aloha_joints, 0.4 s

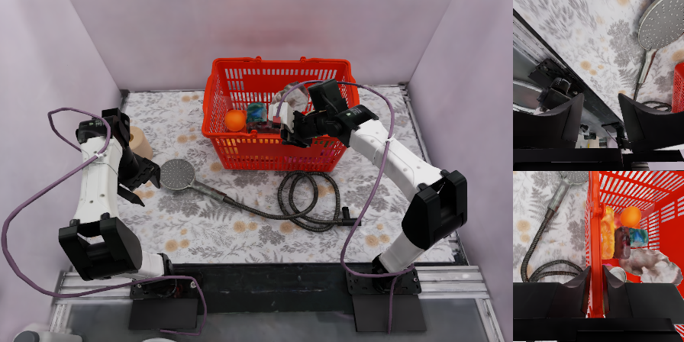R joints 29 93 84 -36 -32 -51, 350 -40 228, 27 74 -61, 95 -9 31, 17. L joints 11 81 80 -88 -5 -48, 205 336 194, 1 9 -100, 86 -51 -4, 59. Camera -185 28 947, 51 1 -86, -1 -100 -3
[0.196, 1.415, 1.394, -1.529, -0.093, -0.845, 0.67, 0.501, 1.627, 1.464, -0.635, -0.555, -0.891, 0.19]

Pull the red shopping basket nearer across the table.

[0.196, 1.415, 1.394, -1.529, -0.093, -0.845, 0.68, 0.505, 1.627, 1.466, -0.648, -0.553, -0.889, 0.50]
